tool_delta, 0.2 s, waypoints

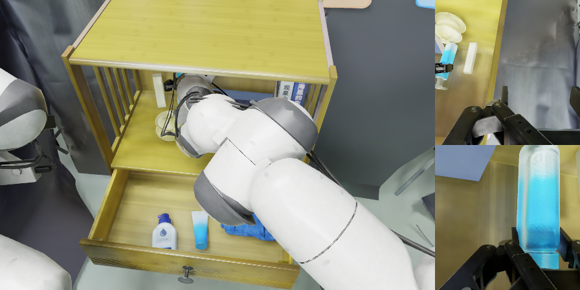R -115 688 894, -21 47 85, -97 0 -24, 44. L -400 520 519, 3 66 75, -99 9 -4, 70. Camera 960, 0 75 66, 100 0 0

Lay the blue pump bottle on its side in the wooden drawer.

R498501501500499500459 L500500500500500500499
